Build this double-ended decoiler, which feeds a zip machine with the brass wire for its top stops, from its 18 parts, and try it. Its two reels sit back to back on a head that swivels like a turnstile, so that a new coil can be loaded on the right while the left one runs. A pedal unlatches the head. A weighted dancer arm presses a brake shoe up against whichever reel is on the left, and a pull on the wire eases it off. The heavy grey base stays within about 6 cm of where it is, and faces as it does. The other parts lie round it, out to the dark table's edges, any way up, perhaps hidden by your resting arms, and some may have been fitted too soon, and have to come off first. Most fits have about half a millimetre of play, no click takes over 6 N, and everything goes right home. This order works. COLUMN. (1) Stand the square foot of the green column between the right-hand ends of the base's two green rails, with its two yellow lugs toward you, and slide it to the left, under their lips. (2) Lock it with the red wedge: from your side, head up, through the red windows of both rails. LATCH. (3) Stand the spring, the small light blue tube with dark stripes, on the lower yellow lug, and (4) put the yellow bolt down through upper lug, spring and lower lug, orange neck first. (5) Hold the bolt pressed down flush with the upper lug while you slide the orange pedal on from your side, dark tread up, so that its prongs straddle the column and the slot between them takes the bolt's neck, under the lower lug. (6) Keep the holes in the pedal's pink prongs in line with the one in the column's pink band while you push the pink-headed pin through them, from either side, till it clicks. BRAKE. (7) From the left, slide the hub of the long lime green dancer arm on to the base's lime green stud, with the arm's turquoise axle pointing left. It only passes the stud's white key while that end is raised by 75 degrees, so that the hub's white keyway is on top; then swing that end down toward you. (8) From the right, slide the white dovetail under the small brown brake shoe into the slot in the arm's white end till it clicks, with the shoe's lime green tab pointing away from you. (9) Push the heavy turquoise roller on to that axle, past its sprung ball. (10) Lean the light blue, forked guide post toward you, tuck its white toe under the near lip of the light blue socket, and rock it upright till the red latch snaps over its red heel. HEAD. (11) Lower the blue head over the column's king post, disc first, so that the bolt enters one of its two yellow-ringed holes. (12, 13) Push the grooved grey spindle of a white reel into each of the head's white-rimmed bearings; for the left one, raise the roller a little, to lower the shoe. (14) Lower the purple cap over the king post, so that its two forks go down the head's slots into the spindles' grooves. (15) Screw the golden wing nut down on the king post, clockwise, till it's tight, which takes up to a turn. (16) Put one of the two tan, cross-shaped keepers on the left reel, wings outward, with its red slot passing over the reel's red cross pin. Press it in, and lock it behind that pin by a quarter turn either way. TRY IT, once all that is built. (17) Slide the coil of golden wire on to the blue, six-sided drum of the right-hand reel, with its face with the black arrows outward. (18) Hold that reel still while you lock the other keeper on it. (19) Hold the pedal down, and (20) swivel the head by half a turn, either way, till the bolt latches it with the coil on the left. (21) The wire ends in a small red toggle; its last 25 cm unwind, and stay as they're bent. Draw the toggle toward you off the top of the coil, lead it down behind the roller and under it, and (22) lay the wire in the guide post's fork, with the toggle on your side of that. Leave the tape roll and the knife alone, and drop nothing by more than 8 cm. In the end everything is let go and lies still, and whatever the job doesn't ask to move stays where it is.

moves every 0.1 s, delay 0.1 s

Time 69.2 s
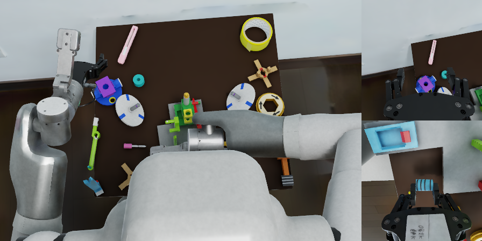C574 R513814307497600496504504600027e585714301 L443750363507559581599502490070e424740238

R499499497500519499500
R499498500501518498500
R499498499501519498500e500511490
R499499499501519499500
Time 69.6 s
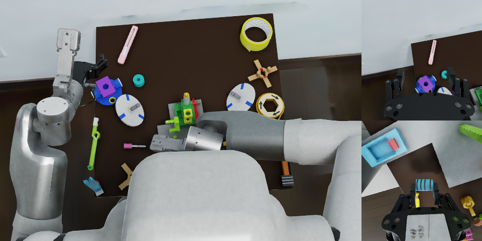C574 R513813307499600498535502594027e586719297 L443750363507559581599502490070e424740238

R498499498500518500500
R498499497500519500500
R498499497500519499500e499498502
R499500496500511500500e499492509
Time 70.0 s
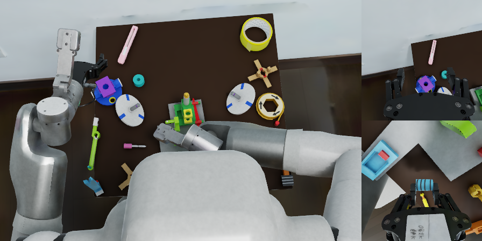C574 R512813306500600499557501582027e586723293 L443750363507559581599502490070e424740238

R502499504
hold
hold
hold
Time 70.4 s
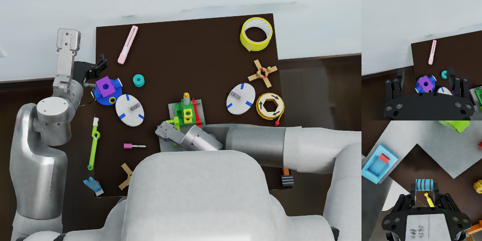C574 R512813306500600500562500579027e586721295 L443750363507559581599502490070e424740238

R502505499500506500500
R503510498500512500500
R504514495499515499500e500501499
R504514494499515500500e499501500
R505512498500511499500
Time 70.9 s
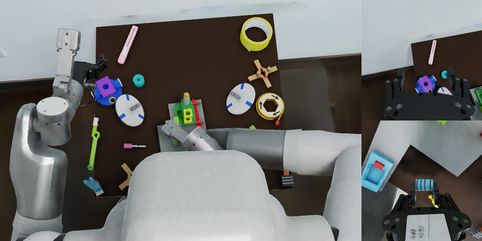C574 R513816306499600500575501567027e586722294 L443750363507559581599502490070e424740238

R504512497499509499500
R501510497499505500500
R500506498
R500503499500501500504
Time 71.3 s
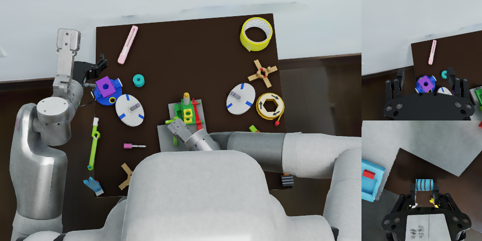C574 R514821305500600500581500559027e586724292 L443750363507559581599502490070e424740238

R499502498
R499501498
R499501498
R500501498
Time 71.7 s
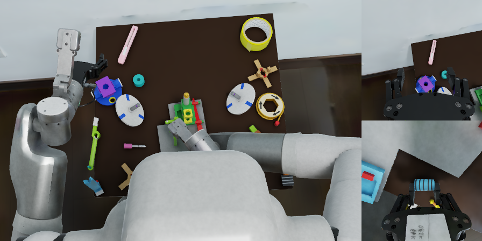C574 R514821305500600500581500558032e586724292 L443750363507559581599502490070e424740238

R500501498
R500501498499500500507
R500500499500500500507
hold
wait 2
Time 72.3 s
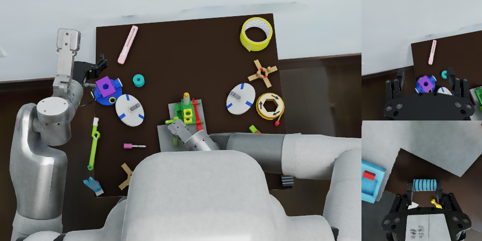C574 R514821305500600499581500558038e585724292 L443750363507559581599502490070e424740238

hold
R500500500500500500514
R500500500500500500514
R500500500500500500509
hold
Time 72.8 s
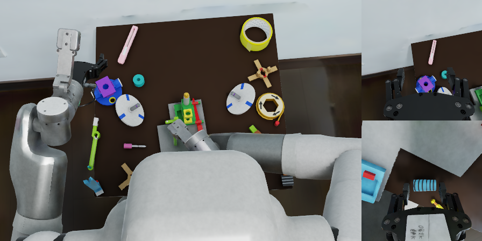C574 R514821305500600500581500558050e586724292 L443750363507559581599502490070e424740238

hold
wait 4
R500495500
R500489500
R500486502e504490509
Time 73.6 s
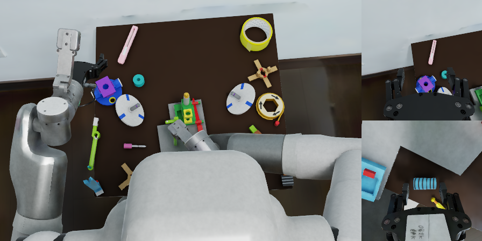C574 R514819304500600499581500558051e586723293 L443750363507559581599502490070e424740238

R499485503e503488511
R501491504
R500497502
hold
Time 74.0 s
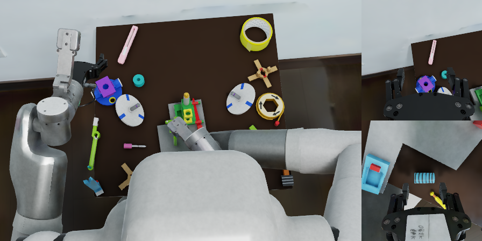C574 R514816305500600500581500558051e587721295 L443750363507559581599502490070e424740238

hold
hold
R500499500500492500484
R499499500500483500484
R499498501500481500489
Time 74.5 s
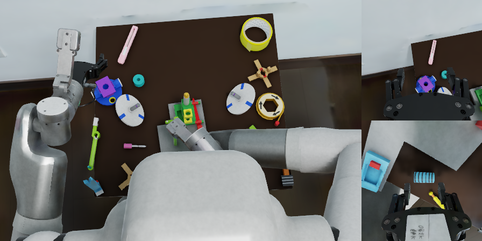C574 R514816305500600499576500565042e587720296 L443750363507559581599502490070e424740238

R499498501500481500500
R499498501500481500500e495484517
R499498501500481500500e493481520
R501497504501480500500
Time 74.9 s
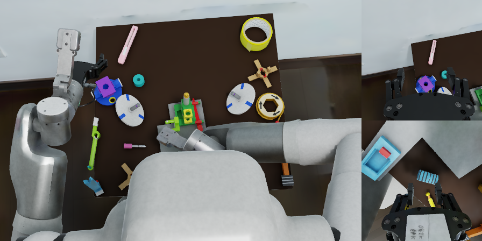C574 R513815304500600498555502583036e585715301 L443750363507559581599502490070e424740238

R501498502501481500500
R500498500501481500500e488478520
R499498500500481500500e484473523
R501497505501480499500
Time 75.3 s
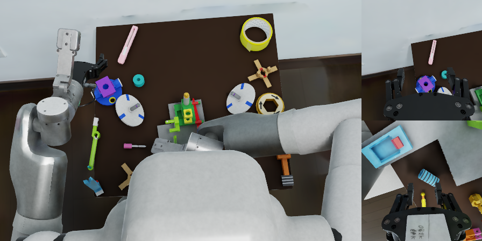C574 R513814304499600498526502596036e581707308 L443750363507559581599502490070e424740238

R501498503501481499500
R500498502501481500500
R500498501501480500500e480474516
R500497502501481499500e479475515
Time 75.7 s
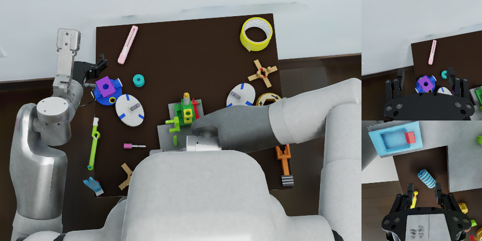C574 R513814304499600498502502600036e575700313 L443750363507559581599502490070e424740238

R501497503501480499500
R500498502500480500500
R501498501501481500500
R500498502501481500500e495493502
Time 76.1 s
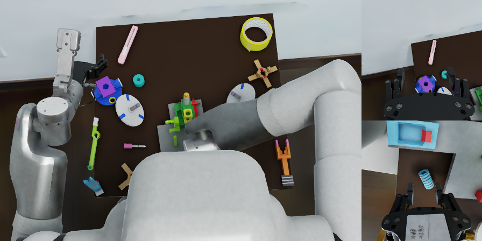C574 R513813305499600499470501595036e567691318 L443750363507559581599502490070e424740238

R500498500500481500500e497497501
R499499500500482500500
R500498500500481500500
R500498501501489500500e498497501
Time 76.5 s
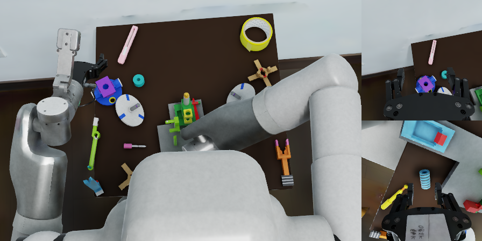C574 R512812304499600498444501583036e565688319 L443750363507559581599502490070e424740238

R501499502501497499500e505504499
R499501498
R498501499
hold
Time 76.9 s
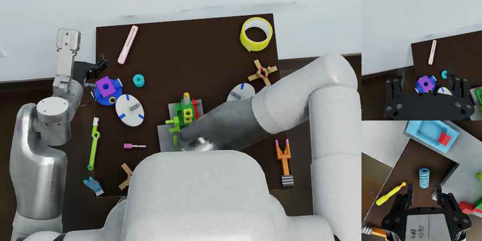C574 R513812305500600499442500582036e564687319 L443750363507559581599502490070e424740238

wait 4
R500509499
R500516500
R501516498e508520494
R501513499e512521493
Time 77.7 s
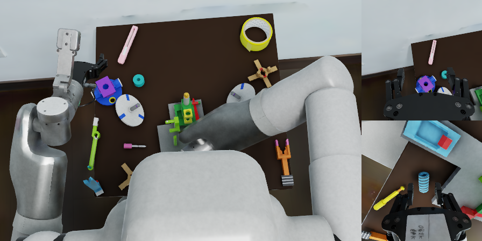C574 R512817305500600500441500581036e564691318 L443750363507559581599502490070e424740238

R500512497
R500510499
R500508500
R500507499e510514493
